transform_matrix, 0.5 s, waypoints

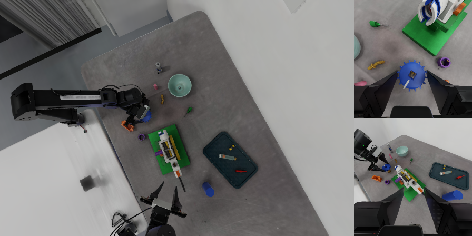R 296 -171 232, 55 52 -66, 65 -76 -6, 49. L 321 157 55, 27 -42 -87, -84 -54 0, 71. Camera 413 -17 936, 5 10 -99, 88 -47 0
right matrix: 0.531 0.648 0.547 0.296 0.389 -0.759 0.522 -0.171 0.753 -0.064 -0.655 0.232; gripper: 0.049
left matrix: 0.471 -0.841 0.269 0.321 -0.728 -0.542 -0.420 0.157 0.498 0.002 -0.867 0.055; gripper: 0.071

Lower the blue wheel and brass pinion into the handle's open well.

right matrix: 0.531 0.648 0.546 0.296 0.389 -0.759 0.522 -0.171 0.753 -0.065 -0.655 0.232; gripper: 0.050
left matrix: 0.455 -0.851 0.264 0.318 -0.731 -0.526 -0.435 0.148 0.509 0.005 -0.861 0.050; gripper: 0.029
